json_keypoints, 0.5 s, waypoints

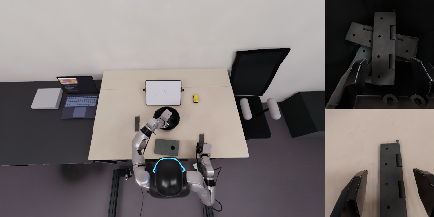R 213 -258 45, 84 -12 -53, -15 -99 -2, 55. L 365 -8 108, 34 -33 -88, -65 -76 3, 54. Camera 48 17 1081, 40 0 -92, -4 -100 -1
{"right": {"points": [112.3, -243.5, 108.3, 218.9, -220.6, 45.7, 207.5, -294.8, 44.1]}, "left": {"points": [323.7, 31.8, 213.9, 340.9, -35.9, 109.5, 389.0, 20.6, 107.2]}}

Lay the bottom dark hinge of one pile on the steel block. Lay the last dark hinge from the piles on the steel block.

{"right": {"points": [106.9, -243.3, 104.8, 212.6, -221.3, 40.3, 200.8, -295.8, 39.7]}, "left": {"points": [297.5, 54.8, 237.2, 340.2, -31.6, 156.5, 388.8, 25.6, 155.9]}}
